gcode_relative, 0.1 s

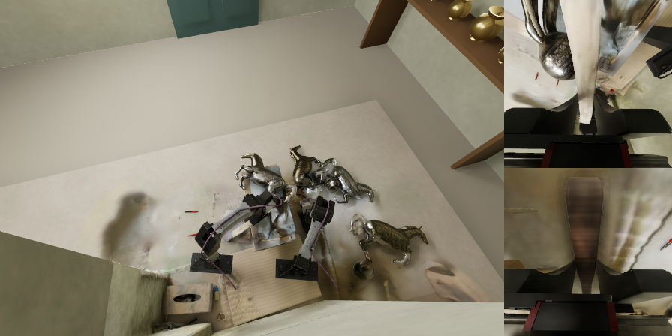R 300 -330 28, 23 8 -97, 29 -96 -1, 42. L 199 27 391, 4 -11 -99, -75 -66 4, 32. Camera -163 3 1672, 47 3 -88, 7 -100 0

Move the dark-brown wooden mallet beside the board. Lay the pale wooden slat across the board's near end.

T1 G91 G1 X0.2 Y-0.3 Z-7.0 A0.0 B-0.1 C0.3 S0.0
T2 G91 G1 X-0.8 Y-12.7 Z-4.7 A0.0 B0.1 C-0.6 S0.0
